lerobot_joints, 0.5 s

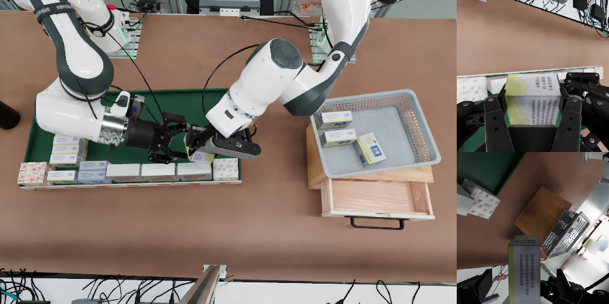R joints 13 23 14 -93 64 127 131, 627 -61 371, 0 86 -52, -60 41 69, 81. L joints -23 36 -19 -69 -4 136 -39, 658 -31 382, 29 -50 -82, -1 -86 52, 60. Camera 880 48 1071, -32 -1 -95, -2 100 0
{"right_j1.pos": 12.5, "right_j2.pos": 23.4, "right_j3.pos": 13.8, "right_j4.pos": -92.9, "right_j5.pos": 63.6, "right_j6.pos": 127.2, "right_j7.pos": 131.3, "right_grip.pos": 91, "left_j1.pos": -23.5, "left_j2.pos": 35.8, "left_j3.pos": -18.7, "left_j4.pos": -69.5, "left_j5.pos": -4.1, "left_j6.pos": 135.8, "left_j7.pos": -39.2, "left_grip.pos": 68}

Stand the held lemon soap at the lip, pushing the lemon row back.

{"right_j1.pos": 12.4, "right_j2.pos": 23.0, "right_j3.pos": 13.7, "right_j4.pos": -93.5, "right_j5.pos": 63.6, "right_j6.pos": 127.2, "right_j7.pos": 131.2, "right_grip.pos": 91, "left_j1.pos": -23.3, "left_j2.pos": 35.3, "left_j3.pos": -18.8, "left_j4.pos": -70.3, "left_j5.pos": -4.1, "left_j6.pos": 135.8, "left_j7.pos": -39.1, "left_grip.pos": 23}
